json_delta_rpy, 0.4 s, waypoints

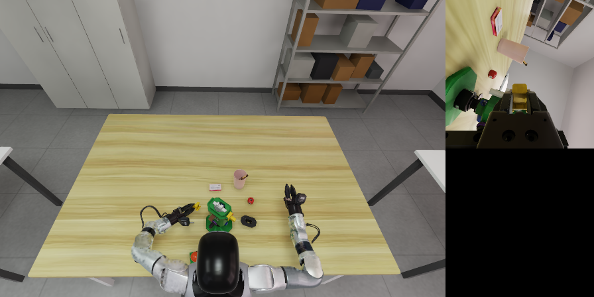R 375 -322 261, 100 1 8, -4 94 34, 20. L 338 126 124, 62 -78 -11, 36 15 92, 17. Camera -130 5 1116, 65 -2 -76, 0 -100 3

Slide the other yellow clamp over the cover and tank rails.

{"right": {"position": {"x": 0.0, "y": 0.0, "z": -0.1}, "grip": 0.23}, "left": {"position": {"x": -25.6, "y": -31.8, "z": 41.8}, "rotation": {"roll": 8.7, "pitch": -18.3, "yaw": -17.5}, "grip": 0.00}}
